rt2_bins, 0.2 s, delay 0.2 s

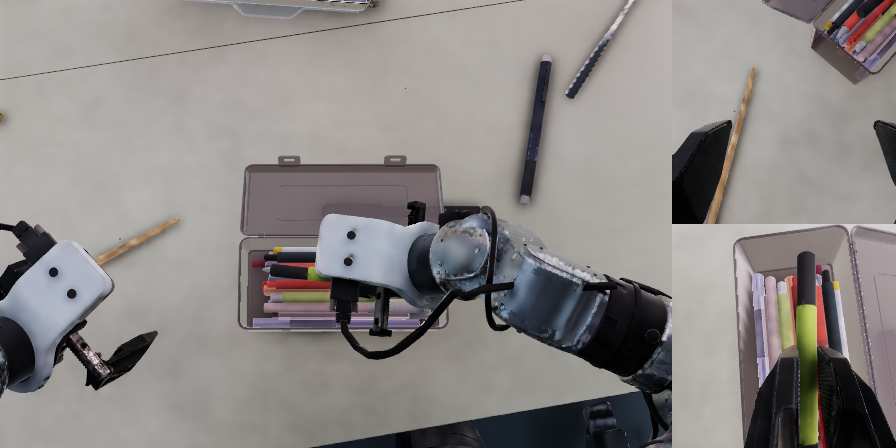R 257 -40 69, 14 61 -78, 97 -25 -2, 10. L 258 146 123, 36 -53 -77, -83 -56 0, 82. Camera 142 -15 844, 20 -3 -98, -15 -99 0

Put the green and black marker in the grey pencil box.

0 128 128 124 128 128 128 190 128 128 128 128 128 128 0
